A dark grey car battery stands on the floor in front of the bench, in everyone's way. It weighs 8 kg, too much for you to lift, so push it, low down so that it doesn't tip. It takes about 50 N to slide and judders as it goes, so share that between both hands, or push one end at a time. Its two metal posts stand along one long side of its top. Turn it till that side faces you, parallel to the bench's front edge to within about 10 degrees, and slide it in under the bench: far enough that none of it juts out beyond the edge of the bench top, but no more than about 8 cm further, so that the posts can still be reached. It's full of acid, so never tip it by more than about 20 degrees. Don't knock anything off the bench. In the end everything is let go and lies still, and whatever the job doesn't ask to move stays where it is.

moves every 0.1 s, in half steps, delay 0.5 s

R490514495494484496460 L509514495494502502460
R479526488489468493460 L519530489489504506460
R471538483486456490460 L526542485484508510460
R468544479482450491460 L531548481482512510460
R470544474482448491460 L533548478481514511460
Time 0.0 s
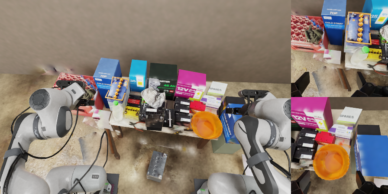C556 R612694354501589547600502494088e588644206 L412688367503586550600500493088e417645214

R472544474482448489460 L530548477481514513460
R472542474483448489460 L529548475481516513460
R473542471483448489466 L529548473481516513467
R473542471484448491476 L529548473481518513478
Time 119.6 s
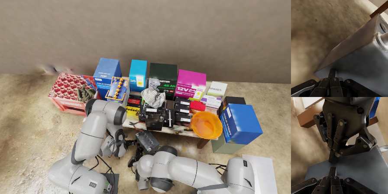C556 R478849362486521597538411525000e518718290 L473850369566561543574440470000e442691353

hold
hold
hold
hold
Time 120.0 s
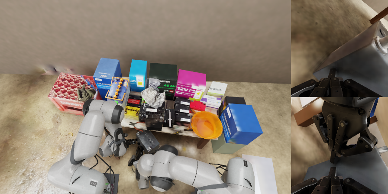C556 R479848364486520597538411524000e518718291 L474848371567559546573438473000e439691354

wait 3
R503512478497498497500 L501508478499504509500
R502524457494494494500 L502514457498510518500
R514536442493494492500 L514526442496514518500
R525544432491492493500 L526536429491516518500
R531550432491494493500 L533542425490514514500
R537552434491494493500 L533548425489512510500
R539548436490496495500 L535548429491508505500e516540497
R541542435490496497500 L533548431492506501500
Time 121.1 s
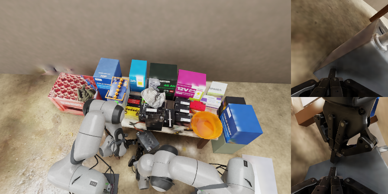C556 R479849362486521597538411525000e518718291 L475849369567560544574439471000e440691354

R540532433491498499500 L533540431492502496500
R542520431493500498500 L533532431493498492500
R541510454 L537518455499492485500
R545502478496504499500 L540508480504488480500
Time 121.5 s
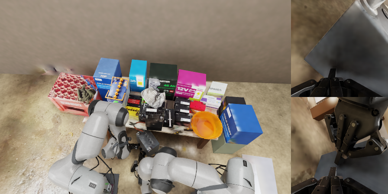C556 R484855353485526595533410529000e517719288 L481853360568564537573441467000e446693352

R545496501498506501500 L537500502506486481500
R545492514500508500500 L531496515507488483500
R545488520500510500500 L538490523507490485500
R551488525501512497500 L545486527509492484500
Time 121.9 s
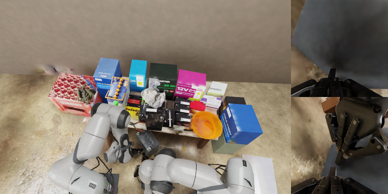C556 R489860345484531594531411534000e517720287 L487858350571563532571437468000e447699352

R553488526501512497500 L548486528507494485500
R561488530501514496500 L553482530509494484500
R566488532501514496500 L556480534509494484500
R571488535501516496500e499486511 L561476536509494484500
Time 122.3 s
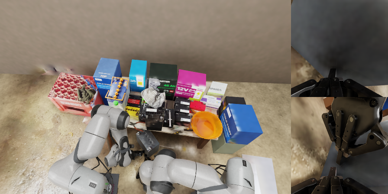C556 R493861343485532594531412535000e517720286 L490858348574557536567432470000e445704353

R574488536501516496500e499486511 L564476539509496484500
R579486538502518495500 L568472542511496483500
R584486541502518495500 L573470545512496481500
R586486542504518494500 L573470545512496481500
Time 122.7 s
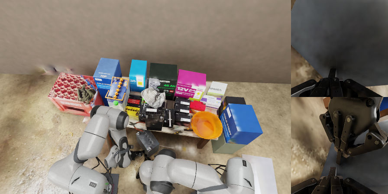C556 R493861343485532594532412535000e517720286 L490858348575554539566430471000e444705353

R586486542504518492500 L573470545511496482500
R586486542504518492500 L573470545511496483500
R586486542504518492500 L573470545511498483500
R586486542504518492500 L573470545511498483500
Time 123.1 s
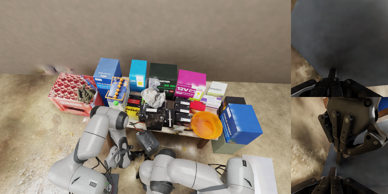C556 R493861343485533593532412536000e517719286 L490858348575553540565430471000e443706353

R586486542504518492500 L573470545511498483500
R586486542504518492500 L573470545509498484500
R586486542504518494500 L573470545509498484500
R586486542504518494500 L573470545510498486500
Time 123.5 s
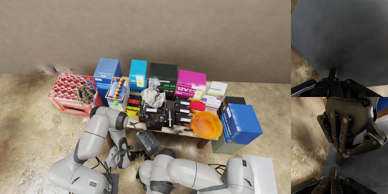C556 R493861343485533593532413536000e517719286 L490858348575552541565429472000e443707353

R590488541504518492500 L573464545511496482500
R592490544504516492500 L575458544510494480500
R595494550504516492500 L575454546511494477500
R596496551504516492500 L573448545511492477500
R599498555502516493500 L575446546510492475500
R601502558502516493500 L578444547510492475500
R600502563502516493500 L580446548509492476500
R604500563504516492500e506500523 L583446550509492478500
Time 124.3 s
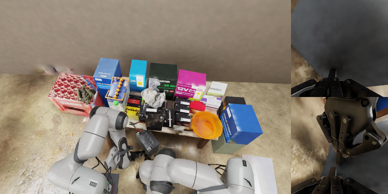C556 R493861343485533593532413536000e517719286 L490858348575551542564429472000e443708353

R605500565504516492500e507500525 L583444552509494478500
R606500567504516492500 L583444552511494477500
R608498568504518492500 L588444552511494477500e494490502
R611496570504518492500 L591444555510492475500
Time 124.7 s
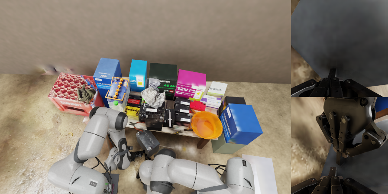C556 R494861343484533593532413537000e517719286 L491858348575549543563427473000e442709353

R613496569504518494500e507500527 L589442554511494477500
R615494570504518494500e507500527 L589442554511494477500
R618494571506520494500 L591440555513494476500e501490502
R620492571506520492500 L594440556513494476500
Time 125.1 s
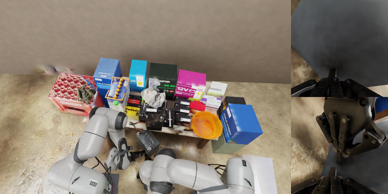C556 R494861343483533593531412537000e517718286 L491857348575549544563427473000e442709353

R621492575506520492500e508500529 L591440555513494476500
R622492576506520494500e508500529 L591438555513494476500
R618490573506520494500 L585440551514496478500
R621490575508520493500e508500529 L585440551514496478500e503488501
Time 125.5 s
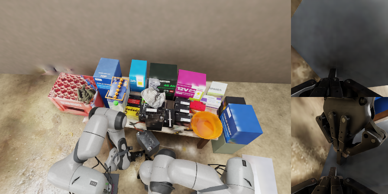C556 R494861343482533593531413538000e516718286 L491857348575548545563426474000e441710353

R622488576508520493500e508500529 L588440552513496476500
R621490581508520493500e510502530 L586442553512496479500
R618492584508520493500 L589442554512496479500
R615492581508520493500 L584446553512496479500
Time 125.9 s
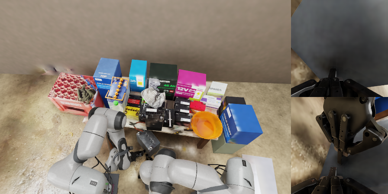C556 R496860343482533593530412538000e516718286 L492856349576547546562425475000e440710354

R610492585509520495500e512506534 L580448553512496481500
R612492586509520495500 L580446553512496481500
R612490586509520495500 L580448553512496481500
R610490585509520495500 L579450551511496482500
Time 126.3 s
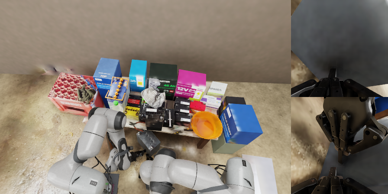C556 R497860344481533593530412537000e516718286 L493855349576545547560424475000e440710354

R612488586509520495500e512506534 L577448552512496481500
R613488588511518494500 L577448552512496481500
R613488588511518494500 L575448552512496481500
R609488587511518494500e512506536 L573452551511498482500e504490501
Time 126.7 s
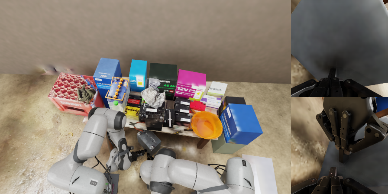C556 R498860344481533593530412537000e516717286 L494855350576544547560424475000e440710354

R610486591511518494500 L575450552511496482500
R612486590511518494500 L576452554512496481500
R609486589511518494500e513506538 L577456556511496483500e506492500
R610484591511518496500 L579456557511496482500
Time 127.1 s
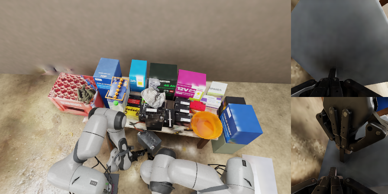C556 R500860345481532593530412537000e516717286 L495854350577542548559423474000e440710354

R609486594511520496500 L579456557511496483500
R602486594511518496500 L571458554511498483500
R604484591511520494500 L574458555511498483500e504494501
R607482590511518496500 L577458556511496483500
